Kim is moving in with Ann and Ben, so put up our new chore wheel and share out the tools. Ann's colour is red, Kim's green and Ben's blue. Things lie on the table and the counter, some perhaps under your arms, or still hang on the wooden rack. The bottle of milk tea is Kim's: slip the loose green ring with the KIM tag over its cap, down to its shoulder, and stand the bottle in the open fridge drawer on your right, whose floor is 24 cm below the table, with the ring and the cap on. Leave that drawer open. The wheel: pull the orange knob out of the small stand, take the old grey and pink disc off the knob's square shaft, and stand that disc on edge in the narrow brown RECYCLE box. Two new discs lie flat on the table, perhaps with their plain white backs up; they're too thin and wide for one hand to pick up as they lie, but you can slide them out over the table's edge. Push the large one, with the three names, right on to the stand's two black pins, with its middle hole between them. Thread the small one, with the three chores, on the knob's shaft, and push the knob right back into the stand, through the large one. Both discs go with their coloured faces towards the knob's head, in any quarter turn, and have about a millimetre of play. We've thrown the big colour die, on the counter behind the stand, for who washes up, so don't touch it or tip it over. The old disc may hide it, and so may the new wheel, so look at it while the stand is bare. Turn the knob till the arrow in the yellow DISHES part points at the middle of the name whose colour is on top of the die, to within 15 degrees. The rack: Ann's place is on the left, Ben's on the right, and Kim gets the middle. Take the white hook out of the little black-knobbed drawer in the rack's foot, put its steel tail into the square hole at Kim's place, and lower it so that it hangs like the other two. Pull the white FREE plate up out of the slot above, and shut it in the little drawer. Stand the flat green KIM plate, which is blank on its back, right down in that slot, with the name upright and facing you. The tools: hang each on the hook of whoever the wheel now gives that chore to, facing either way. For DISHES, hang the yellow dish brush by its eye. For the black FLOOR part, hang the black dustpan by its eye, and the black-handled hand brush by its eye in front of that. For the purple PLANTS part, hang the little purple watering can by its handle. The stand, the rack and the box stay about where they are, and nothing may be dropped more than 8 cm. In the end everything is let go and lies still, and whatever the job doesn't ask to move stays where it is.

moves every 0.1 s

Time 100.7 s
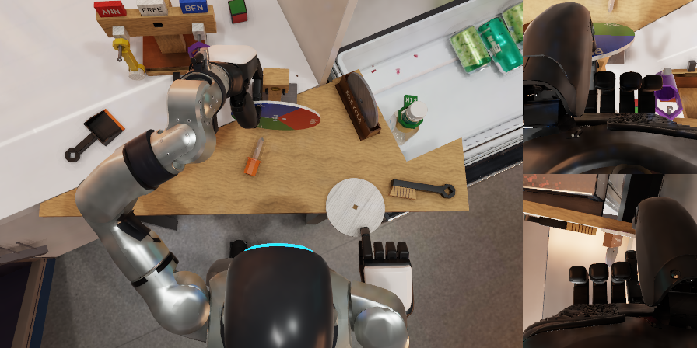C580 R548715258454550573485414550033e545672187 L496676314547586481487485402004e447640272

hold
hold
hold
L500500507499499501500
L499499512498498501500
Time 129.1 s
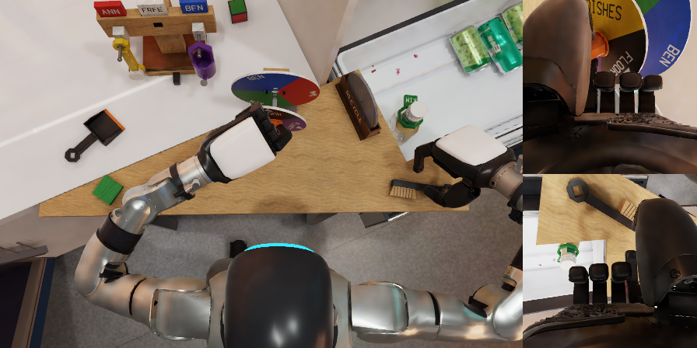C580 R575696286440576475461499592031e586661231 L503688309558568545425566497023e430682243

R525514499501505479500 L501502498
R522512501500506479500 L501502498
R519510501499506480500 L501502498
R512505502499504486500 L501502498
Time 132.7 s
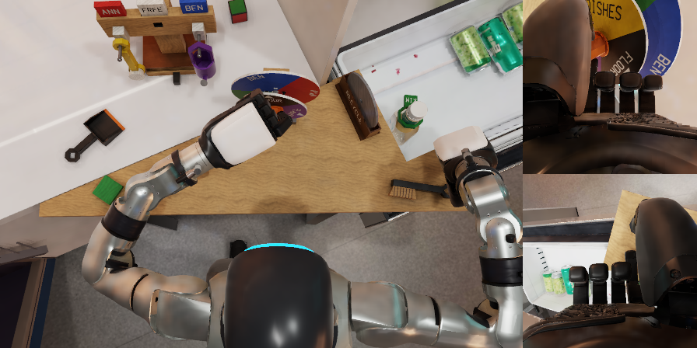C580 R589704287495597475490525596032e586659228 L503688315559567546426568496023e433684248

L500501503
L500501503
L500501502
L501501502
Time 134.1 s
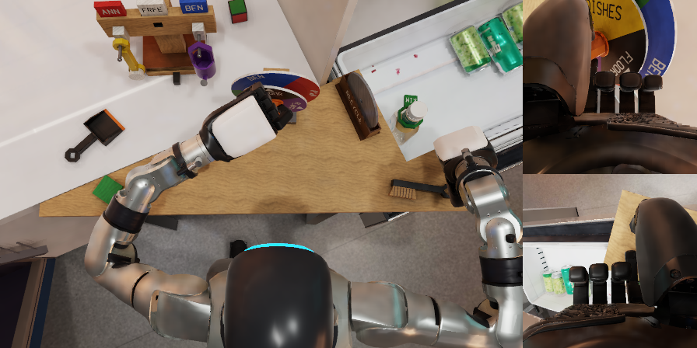C580 R589704287495597475490525596032e586659228 L504688319558567547425567498023e434683251

L501500507
L501500506
L500500507
L500500507
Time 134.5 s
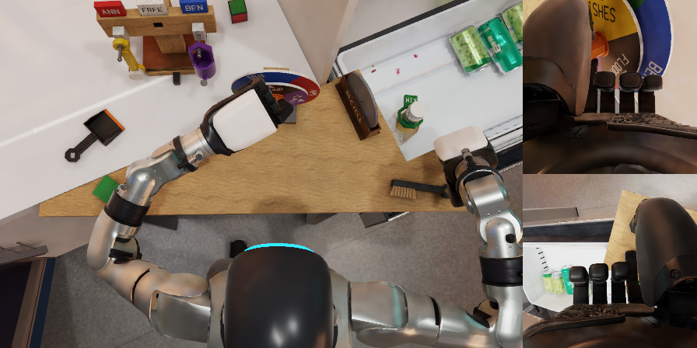C580 R589704287495597475490525596032e586659228 L504688321558567546425567498023e435683253

L500501505499500494490
L499501503499499489490
L499500502499499485490
L498500502499499485490
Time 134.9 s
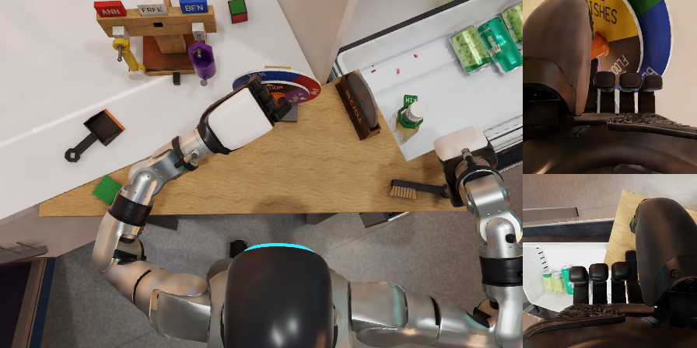C580 R589704287495597475490525596032e586659228 L504688322567559546435576498023e436686252

L498500502499499485490
L498500502499499485490
L498500502500499490490
L498500502500500496490
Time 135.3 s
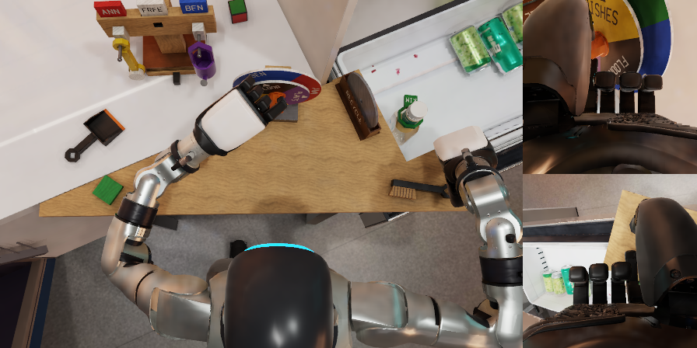C580 R589704287495597475490525596032e586659228 L505688322575548545447585497023e438689250

L498501501
L498501502
L498500502
L498500501
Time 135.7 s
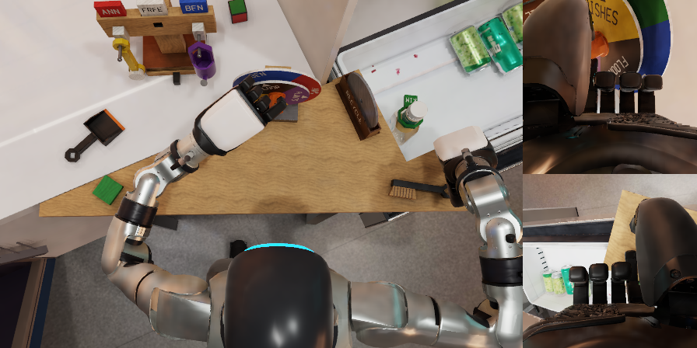C580 R589704287495597475490525596032e586659228 L505688322575548545447585497023e438689250

L498500501
L499500501
hold
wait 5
L499500501500499499533
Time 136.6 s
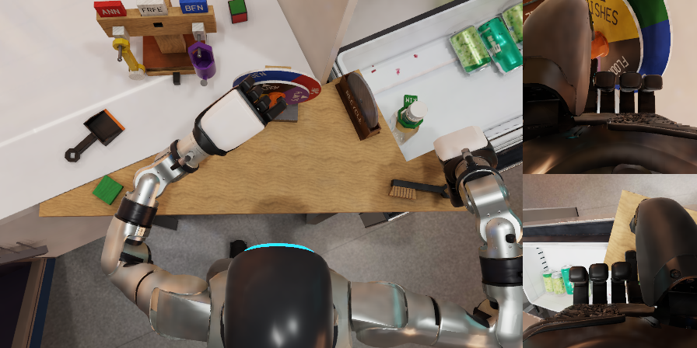C580 R589704287495597475490525596032e586659228 L504688322575548545447585497025e438689250

L499500501500499499533
L499500500500500499520
L503498496501502499506
L503498496
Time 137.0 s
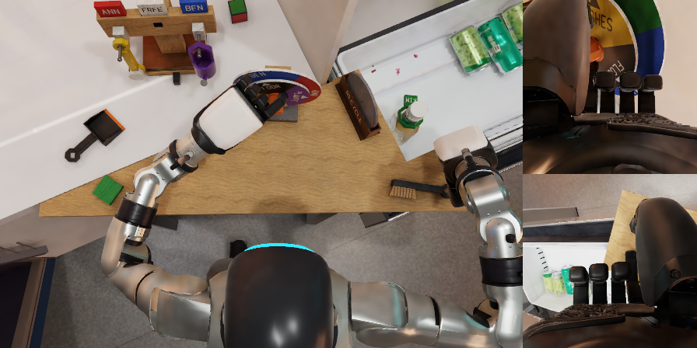C580 R589704287495597475490525596032e586659228 L503689323574549546447585495043e438689250

L503498497
L503498497
L502499498
hold
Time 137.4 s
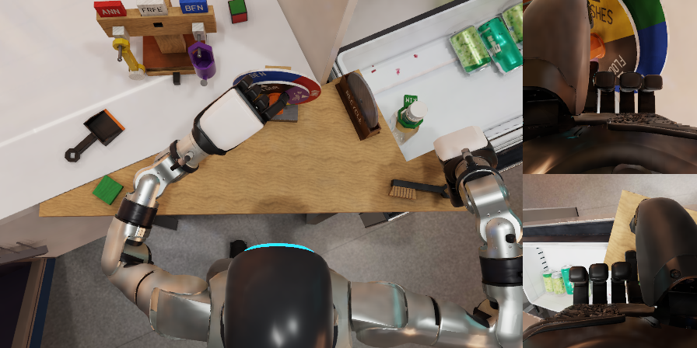C580 R589704287495597475490525596032e586659227 L504688322575548546448585497044e438689250

hold
hold
R498500498505505504500 L490494494
R497499497510511508500 L479489488
R496498496514515510500 L469484487502499502500
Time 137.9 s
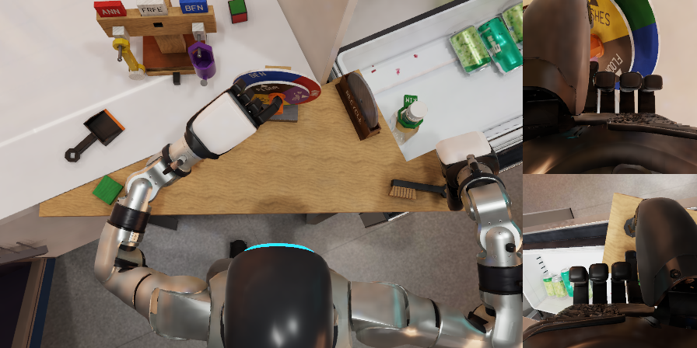C580 R588705285486597481496519598033e585663224 L499688320573550546446584496044e435688247

R497496497515516509500 L465482491505498503500
R496497496515515508500 L463487500510495508496
R497497496515515508500 L463493508513493511500
R498497498510510505500 L462498514516491514500
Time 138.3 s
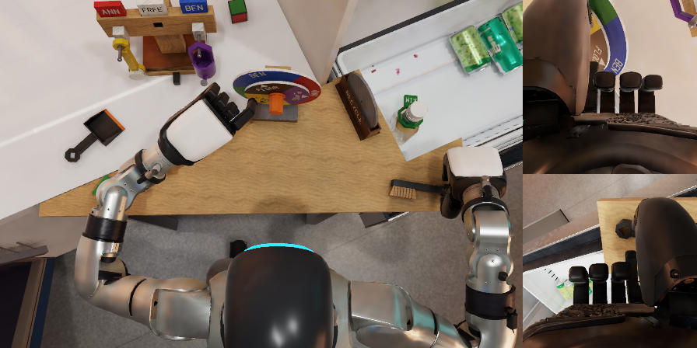C580 R586705284473596501514503599033e582671217 L488684319566551555438578503044e430682242

R500496500505504501500 L459502517516489515500
R500497501 L457502519516488515500
L457501519515488515500
L457501519515489516500
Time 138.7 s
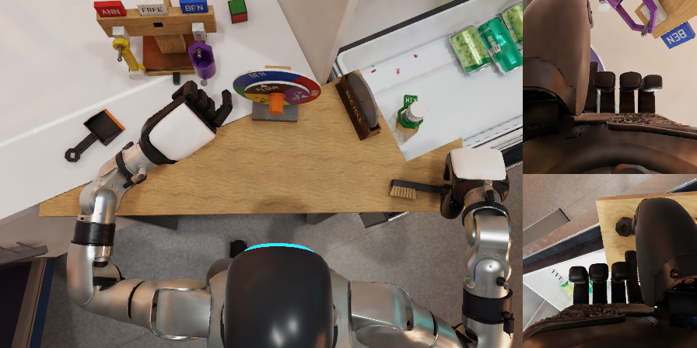C580 R586704284473596504516500599033e581672216 L475685324551550570425566508044e429680240

L457502518515489516500
L458502518515488516500
L458502517515488516500
L460501516515488516495
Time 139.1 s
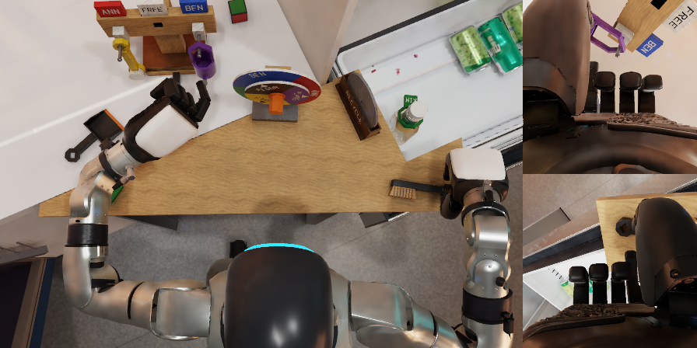C580 R586704284473596504515500599033e581672216 L462685329534544583413549509044e428680239

L460502515515488516495
L462502514515488516500
L462502513515488517500e498495501
L464502512515488517500e498494502
